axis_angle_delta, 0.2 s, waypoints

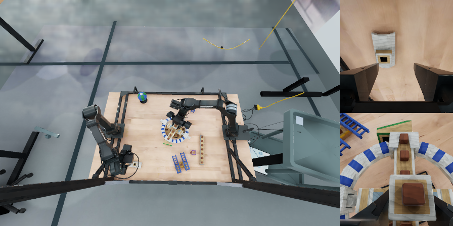R 12 -13 125, -54 34 -77, 54 84 0, 31. L -220 304 70, -3 -34 -94, 99 -11 1, 55. Camera -290 22 1046, 41 1 -91, 2 -100 0

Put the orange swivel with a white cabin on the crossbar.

right position: 0.0 0.0 -0.5; rotation: -0.56 -0.07 -0.83 0.3; gripper: 0.0
left position: -0.1 0.0 0.1; rotation: 0.00 -0.05 -1.00 0.3; gripper: 5.5
